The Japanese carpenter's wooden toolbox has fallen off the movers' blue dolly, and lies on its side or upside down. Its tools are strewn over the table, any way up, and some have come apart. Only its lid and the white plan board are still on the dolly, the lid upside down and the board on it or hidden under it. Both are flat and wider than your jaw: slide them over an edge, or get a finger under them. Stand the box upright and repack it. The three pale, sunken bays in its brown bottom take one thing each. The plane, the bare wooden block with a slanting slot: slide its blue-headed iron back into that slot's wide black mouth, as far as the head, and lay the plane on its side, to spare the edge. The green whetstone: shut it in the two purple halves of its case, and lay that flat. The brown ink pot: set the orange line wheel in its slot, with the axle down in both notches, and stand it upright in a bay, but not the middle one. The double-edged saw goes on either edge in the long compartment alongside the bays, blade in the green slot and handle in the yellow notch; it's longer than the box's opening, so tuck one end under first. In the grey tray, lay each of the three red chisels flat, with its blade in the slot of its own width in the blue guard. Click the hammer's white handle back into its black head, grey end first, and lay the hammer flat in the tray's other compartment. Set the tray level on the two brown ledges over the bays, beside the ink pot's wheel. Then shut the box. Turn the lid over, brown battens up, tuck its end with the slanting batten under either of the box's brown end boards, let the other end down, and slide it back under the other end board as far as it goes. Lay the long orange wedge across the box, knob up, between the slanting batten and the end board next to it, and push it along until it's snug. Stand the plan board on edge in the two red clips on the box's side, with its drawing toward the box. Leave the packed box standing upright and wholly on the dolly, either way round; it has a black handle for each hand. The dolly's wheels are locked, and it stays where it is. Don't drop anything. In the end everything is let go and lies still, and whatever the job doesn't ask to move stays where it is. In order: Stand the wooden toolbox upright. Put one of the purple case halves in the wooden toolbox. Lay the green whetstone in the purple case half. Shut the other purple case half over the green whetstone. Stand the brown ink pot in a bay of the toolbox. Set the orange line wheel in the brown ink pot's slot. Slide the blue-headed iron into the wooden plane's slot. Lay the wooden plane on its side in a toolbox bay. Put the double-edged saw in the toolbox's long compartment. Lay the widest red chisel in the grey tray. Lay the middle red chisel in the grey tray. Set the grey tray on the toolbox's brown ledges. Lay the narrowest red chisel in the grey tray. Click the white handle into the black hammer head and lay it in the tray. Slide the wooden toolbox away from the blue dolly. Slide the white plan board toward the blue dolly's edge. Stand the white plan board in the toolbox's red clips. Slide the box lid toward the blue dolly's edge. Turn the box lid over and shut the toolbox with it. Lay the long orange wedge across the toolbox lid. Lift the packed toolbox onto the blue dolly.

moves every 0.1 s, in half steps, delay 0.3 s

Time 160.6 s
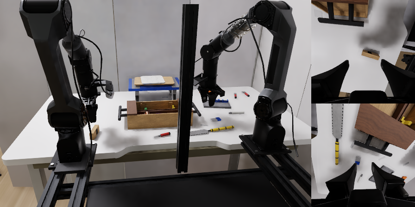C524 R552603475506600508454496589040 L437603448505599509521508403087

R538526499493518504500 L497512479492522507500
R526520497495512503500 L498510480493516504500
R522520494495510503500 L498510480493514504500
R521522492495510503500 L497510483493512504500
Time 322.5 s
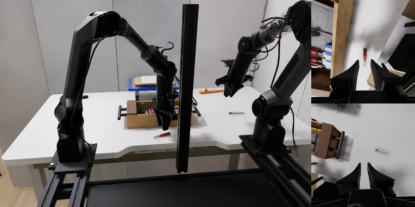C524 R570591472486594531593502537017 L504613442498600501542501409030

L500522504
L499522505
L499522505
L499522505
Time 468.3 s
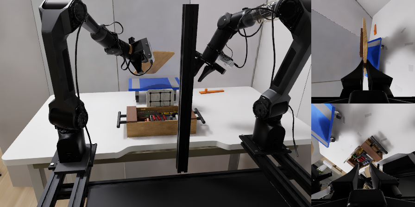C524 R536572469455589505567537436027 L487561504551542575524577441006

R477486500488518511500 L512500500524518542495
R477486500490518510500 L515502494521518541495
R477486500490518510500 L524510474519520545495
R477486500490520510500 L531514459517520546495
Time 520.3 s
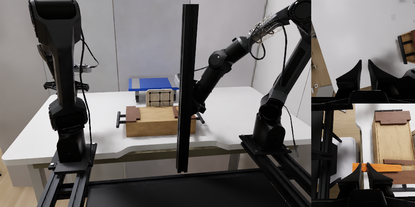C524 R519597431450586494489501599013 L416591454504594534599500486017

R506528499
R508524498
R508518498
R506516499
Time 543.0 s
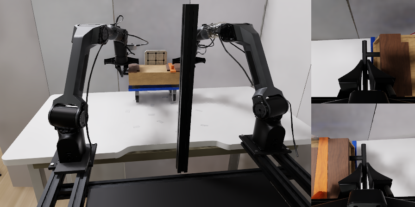C524 R536587542495589546600501510012 L453586534494589545599502511012

R498518508 L497520511
R498516508 L497518511
R496512505 L497516506
R496508500 L497512499
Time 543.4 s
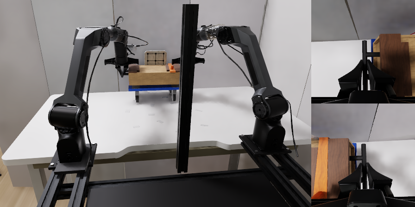C524 R536588545495589545599501510012 L453587536494589545599502511012

R498506497 L498510497
R497506495 L497510495
R497506495 L497510495
R497506495 L498510497
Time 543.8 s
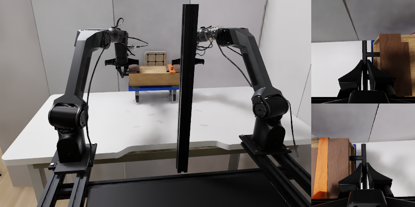C524 R536589546495589545599501510012 L453588538493589545599502511012

R497504495 L498508497
R498504497 L499506498
hold
hold
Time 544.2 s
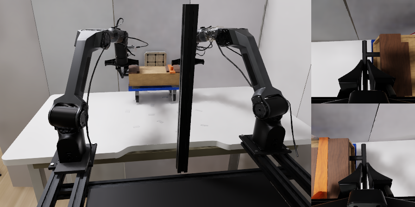C524 R536590546495590544599501510012 L453589537494590544599502511012

hold
hold
hold
R500502500 L498506501
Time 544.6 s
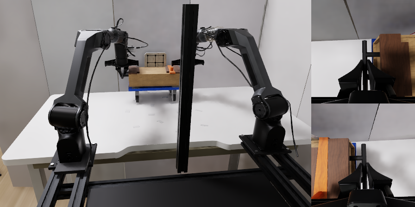C524 R536590546495590543599501510012 L453589537494590543599502511012

R500508500 L498510501
R500512500 L498514501
R500516500 L499518503
R500514500 L499516503
R498512501 L498514501
R498508501 L498510501
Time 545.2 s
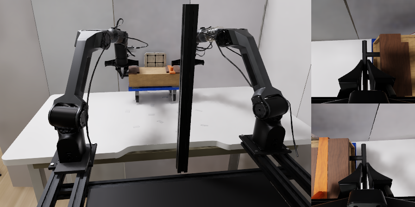C524 R536591546495590543599501510012 L453590537494590543599502511012

R498508501 L500510500
R498510501 L500510500
R498510501 L498510501
R500510500 L500508500
R500508500 L500506500
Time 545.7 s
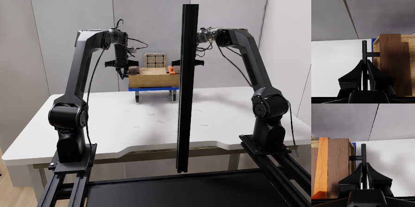C524 R536591546495590543599501510012 L453591537494590543599502511012

R500508500 L500506500
R500508500 L499504498
R500508500
R499508498
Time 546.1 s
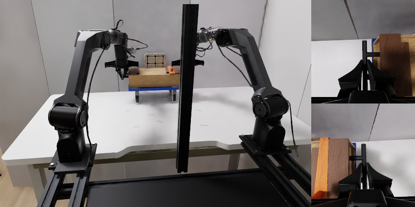C524 R536591546494590543599501510012 L453591537494590543599501511012

R499508498
R501506497
R501506497
R501506497
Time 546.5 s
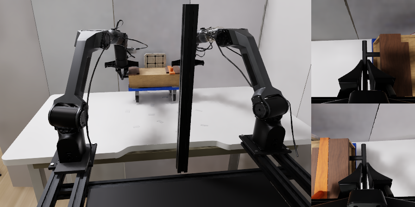C524 R536591546494590544599501510012 L453591537494590543599501511012

R501506497
R499506498
R499504498
R502504499
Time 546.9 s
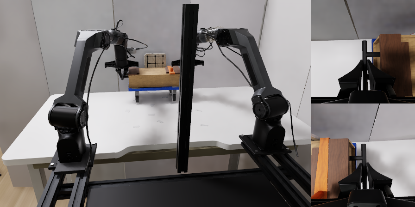C524 R536591546494590544599501510012 L453591537494590543599501511012

R502504499
R499504498
R500504500
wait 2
R500502500499500498514 L500502500500500500514
R502502499499500498510 L500502500500500500511
R501502497499498498507 L500502500500500500507
R497500495500492496500
R498498492499492494500 L504500500
R499498494499492494500
R499498494500494496500
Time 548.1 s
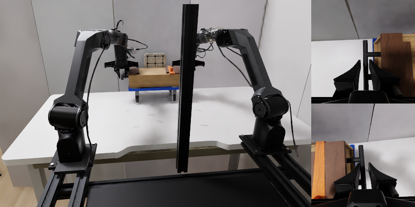C524 R537592547494589545600503506022 L452591537493590543599502511022

R499498494
R497494490 L505492497
R495488487 L508488493502502499500
R497472479 L505472485
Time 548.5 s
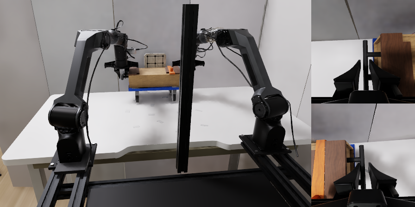C524 R537592547495589545600502509022 L452592537493590543599502511022

R500458472 L506460478
R503430461 L509434464
R507408452 L510414450
R506432462 L508440458
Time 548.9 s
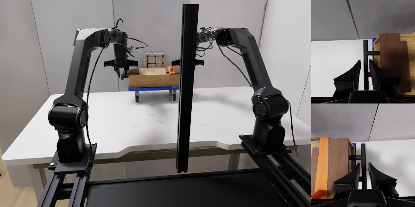C524 R536590545495590544600501510022 L452589536494589544599502511022

R503464477 L505472472494500501500
R503492489 L503500485493500500500
R503504494 L503510489493500500500
R501504495 L502508492494500501500
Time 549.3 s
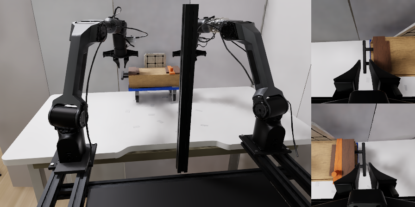C524 R536577540494589545599501510022 L453576532494588547599501511022

R502502496 L502508492
L503506494
L503504498
hold
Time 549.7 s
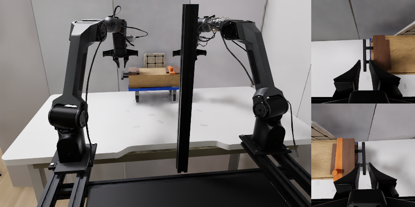C524 R536577539495589545599501510022 L453576531494589545599501511022

hold
hold
hold
hold
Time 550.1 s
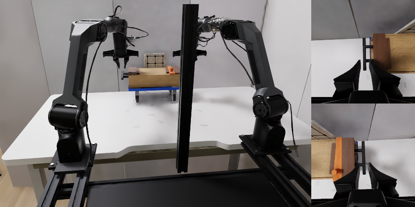C524 R536577539495590544600501510022 L454576530494590544599502511022

hold
hold
hold
hold
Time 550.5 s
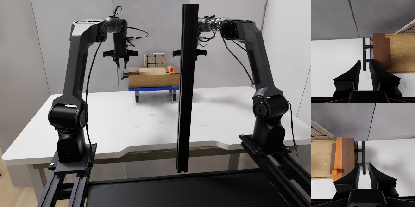C524 R536577539495589544600501510022 L454577530494590544599502511022

hold
hold
hold
hold
